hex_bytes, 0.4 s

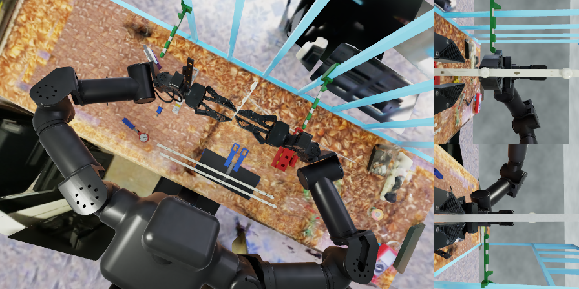R 73 682 80, -89 1 45, 45 0 89, 11. L 50 729 90, 89 -1 -45, -45 0 -89, 29. Camera 996, 0 100 -2, 100 0 0

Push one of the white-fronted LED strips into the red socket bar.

800800800800800800FFF7FE801832800800800B4A
